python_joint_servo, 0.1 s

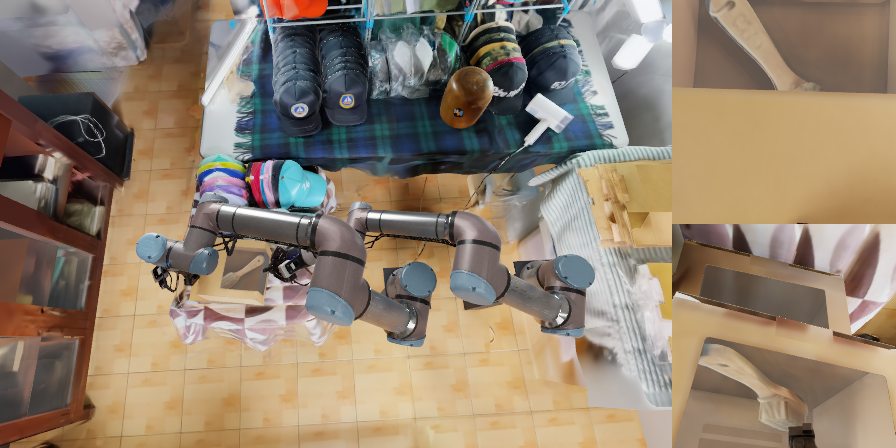R joints 162 -31 59 -173 -66 -15, 63 742 230, -16 84 -52, -98 -19 0, 0. L joints 163 -56 69 -99 -91 -10, 73 961 244, -1 -6 -100, -100 9 0, 0. Camera -180 516 1456, 31 -1 -95, -5 -100 0
right.servo_j([2.829, -0.544, 1.038, -3.018, -1.145, -0.268])
right.gripper.move(0.000)
left.servo_j([2.853, -0.976, 1.198, -1.723, -1.582, -0.179])
left.gripper.move(0.000)

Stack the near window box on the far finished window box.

right.servo_j([2.854, -0.490, 0.923, -2.966, -1.223, -0.222])
left.servo_j([2.860, -0.914, 1.106, -1.685, -1.582, -0.172])
